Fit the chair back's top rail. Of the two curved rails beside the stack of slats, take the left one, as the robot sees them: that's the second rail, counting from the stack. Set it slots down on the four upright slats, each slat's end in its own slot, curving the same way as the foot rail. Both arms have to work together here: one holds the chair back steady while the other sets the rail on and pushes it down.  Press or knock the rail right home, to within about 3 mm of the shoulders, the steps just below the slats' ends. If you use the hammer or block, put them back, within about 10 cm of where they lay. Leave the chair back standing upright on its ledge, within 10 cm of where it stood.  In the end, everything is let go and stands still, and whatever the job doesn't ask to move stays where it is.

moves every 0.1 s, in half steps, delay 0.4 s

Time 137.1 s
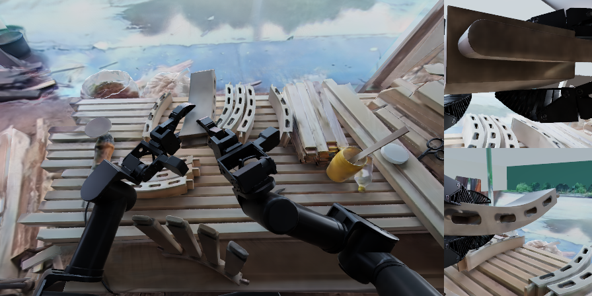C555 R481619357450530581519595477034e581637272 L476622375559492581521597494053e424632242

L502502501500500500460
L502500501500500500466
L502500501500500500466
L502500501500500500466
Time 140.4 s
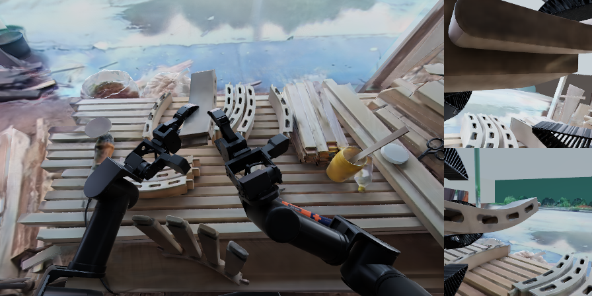C555 R493618359459516590512599488105e584643262 L477623376559492580521598494034e425631244

R621514460530526487500e534522389
R618512445530524479500e536512381
R610510430532524473500e538502376
R595506416532520467500e538490374
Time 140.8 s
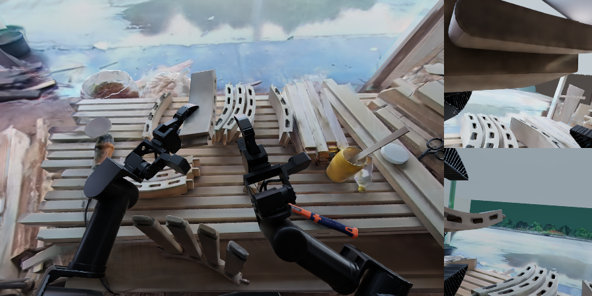C555 R514618357476496597513599507105e589649245 L477623376559492580521598494034e425631244

R578506403531514461500e541478372
R556504393531508455500e540466374
R530508388528502450500e539454378
R509512384525496447500e538442384
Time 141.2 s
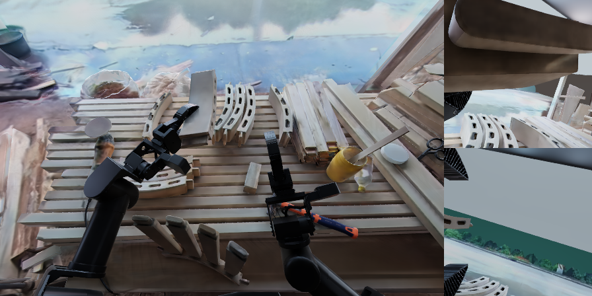C555 R535617344489474596534590529105e596650222 L477623376559492580521598494034e425631244

R489520381521488444500e536432392
R473530379518482443500e535424400
R461540377513478443500e532420411
R454548378509474444500e527418422
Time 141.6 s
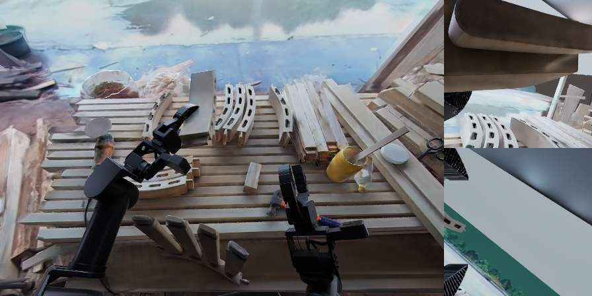C555 R541616321478457587561563547105e603642198 L477623376559492580521598494034e425631244

R454554380506472448500e525418432
R457558383504470454500e521420446
R462558388501470459500e518426455
R471554399498472462500e516430465
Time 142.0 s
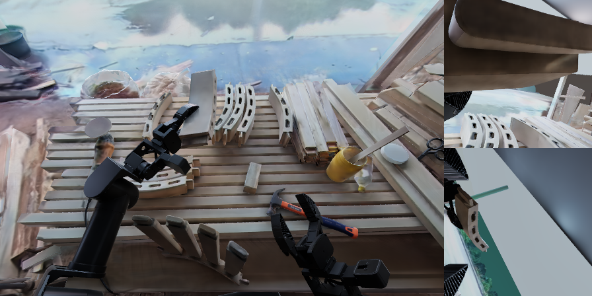C555 R532623295447461576571529564105e609628181 L477623376559492580521598494034e425631244

R479548409498474468500e514440473
R485540425498478477500e511452482
R490530445496484482500e508466488
R496516468499490489500e506478493
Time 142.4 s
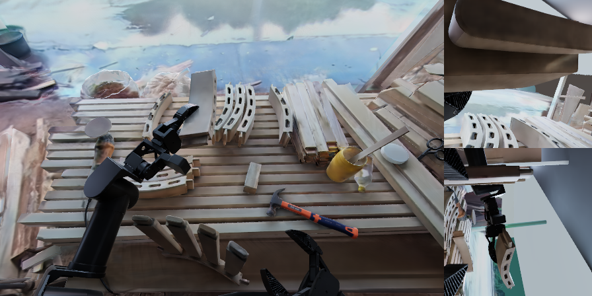C555 R524634272423480561561506579105e612614171 L477623376559492580521598494034e425631244

R499504487499496496500e502490499
hold
hold
hold
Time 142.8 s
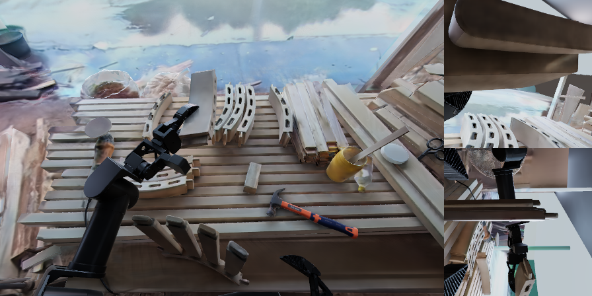C555 R521641261415491552552500586105e614606168 L477623376559492580521598494034e425631244

hold
R488502505e495512503
R457504521e482538505
R425500540e465568513
R407488552e457584520
R412478549e458578524
